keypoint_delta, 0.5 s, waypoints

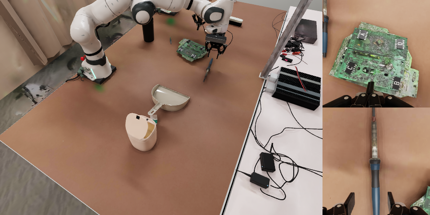R 336 782 1035, -7 98 -17, -92 0 39, 57. L 251 700 1255, -17 93 -33, -89 0 46, 0. Camera 859, -2 79 61, 100 2 0

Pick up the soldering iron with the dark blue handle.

R486548482483500507517500491 L500500500496500502504500498
